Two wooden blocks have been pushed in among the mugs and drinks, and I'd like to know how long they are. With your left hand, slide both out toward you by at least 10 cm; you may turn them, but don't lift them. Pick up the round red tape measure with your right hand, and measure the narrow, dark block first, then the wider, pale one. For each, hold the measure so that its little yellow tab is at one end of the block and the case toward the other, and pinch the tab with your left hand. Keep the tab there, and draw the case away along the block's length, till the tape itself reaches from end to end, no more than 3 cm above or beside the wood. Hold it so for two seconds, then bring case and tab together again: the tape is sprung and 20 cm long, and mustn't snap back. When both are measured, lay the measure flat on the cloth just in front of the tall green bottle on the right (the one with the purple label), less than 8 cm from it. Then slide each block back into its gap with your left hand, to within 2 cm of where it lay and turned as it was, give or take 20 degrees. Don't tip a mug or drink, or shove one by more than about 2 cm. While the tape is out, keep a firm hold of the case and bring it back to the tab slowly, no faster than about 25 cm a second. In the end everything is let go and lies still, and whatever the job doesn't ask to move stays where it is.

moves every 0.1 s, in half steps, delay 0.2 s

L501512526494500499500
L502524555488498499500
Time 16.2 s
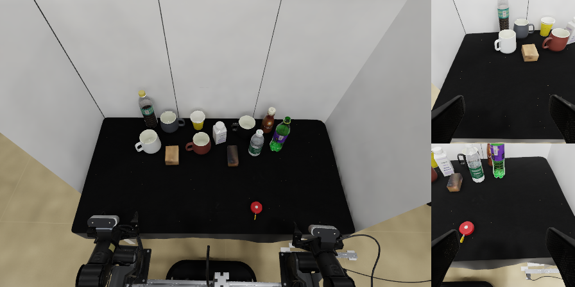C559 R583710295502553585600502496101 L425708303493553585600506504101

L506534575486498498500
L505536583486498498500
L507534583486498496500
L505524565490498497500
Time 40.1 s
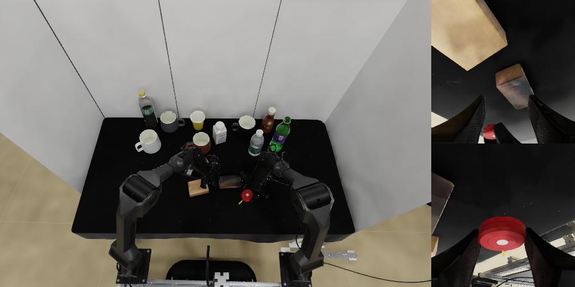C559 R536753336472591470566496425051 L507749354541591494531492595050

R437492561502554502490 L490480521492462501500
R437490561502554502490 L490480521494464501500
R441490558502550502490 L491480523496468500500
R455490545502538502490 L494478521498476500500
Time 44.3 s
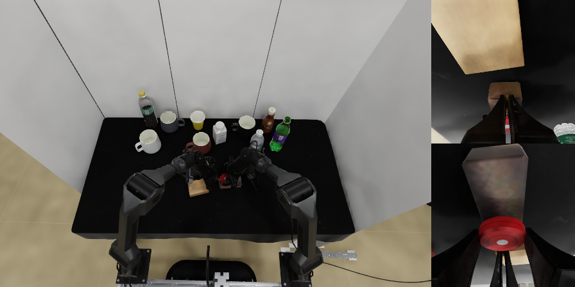C559 R514755356461592496503497400051 L506755357540592497496505600003

L498504498
L498504498
R520500498 L498504498
R538500500
R560500501
R572498504
R578498505
R576498505
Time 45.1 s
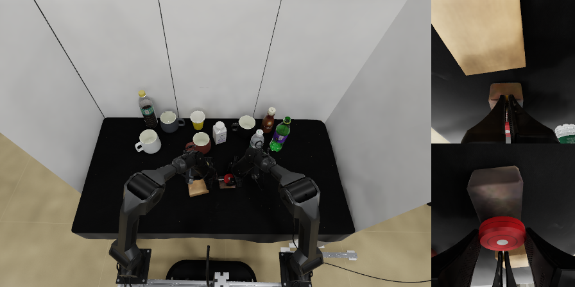C559 R519755356461592495503496400051 L506756356540592497497505600003

R554498504
R544498503
R540498502
R540498502
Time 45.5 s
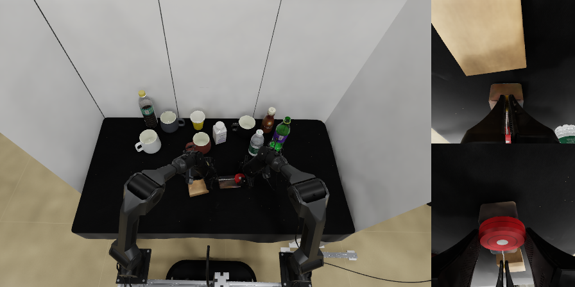C559 R531755357461592495503495400051 L506756356540592497496505600003

R536498504
R524498503
R520498502
R520498502
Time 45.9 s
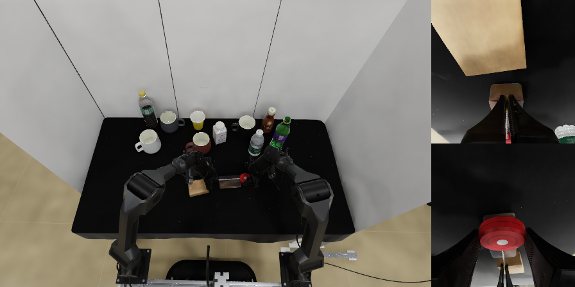C559 R537755357461592495503495400051 L506756356540592497496505600003

R522498502
R522498502
R522498502
R516498502
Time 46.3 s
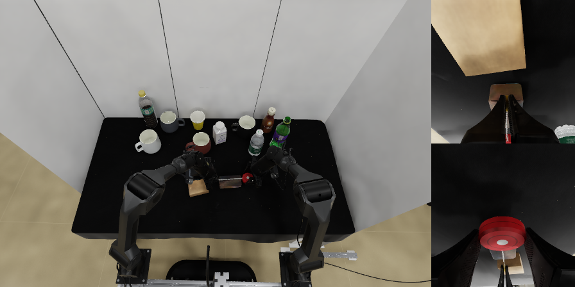C559 R539755357460592495503495400051 L506756356540592497496505600003

R510498501
R506498501
R506498501
R504498500
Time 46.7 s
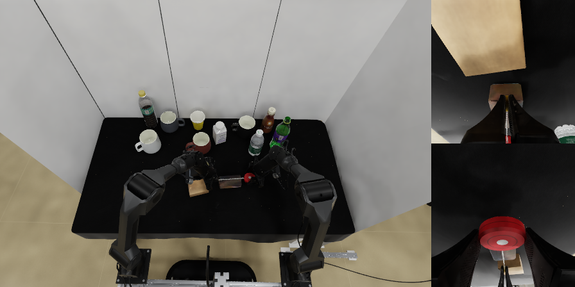C559 R542755357460592495503496400051 L506756356540592497496505600003

hold
hold
hold
hold
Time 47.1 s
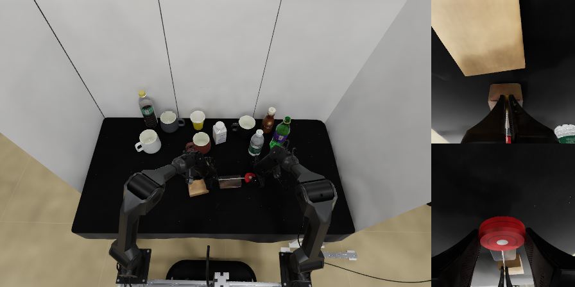C559 R542755358460592495503496400051 L506756356540592497496505600003

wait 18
R480502500
R460502499
R438500499
R420500497
R414502498
R414502498
R414502498
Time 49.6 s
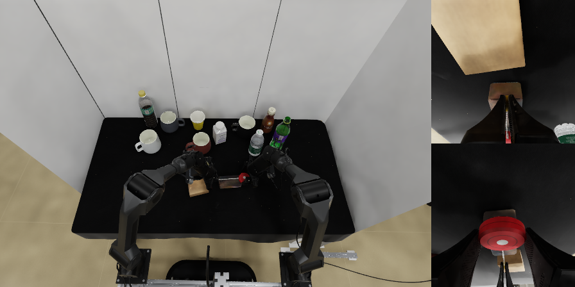C559 R534754357461592495503496400051 L506756356540592497496505600003

R414502496
R424500497
R434500499
R458500499
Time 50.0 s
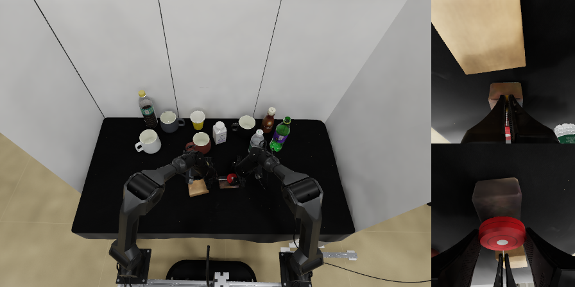C559 R521755356461592495503496400051 L506756356540592497496505600003

R476500501
R486500500
R488498503
R488498503
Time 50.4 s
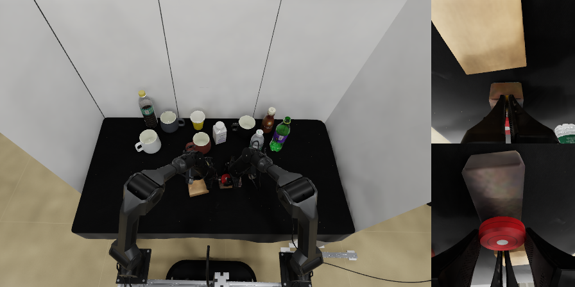C559 R516755356461592495503496400051 L506756356540592497496505600003

R490498503
R492498501 L500500500500500500528
R496500502 L500500500500500500528
L480484496500498500528
